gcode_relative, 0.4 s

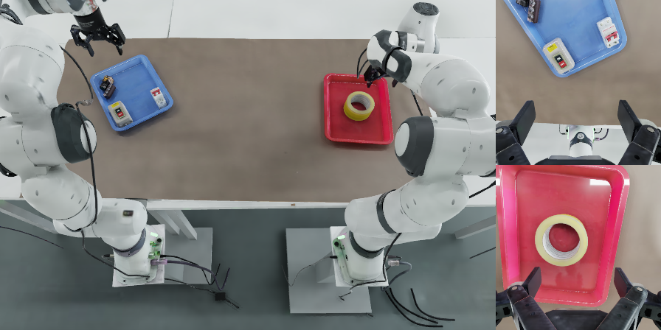R 522 -491 170, 3 1 -100, 3 -100 -1, 89. L 524 456 331, -11 0 -99, 6 -100 0, 89. Camera -248 -22 1151, 41 2 -91, 1 -100 -1

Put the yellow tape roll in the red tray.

T1 G91 G1 X-0.4 Y0.0 Z-0.6 A0.0 B0.0 C0.0 S88.4
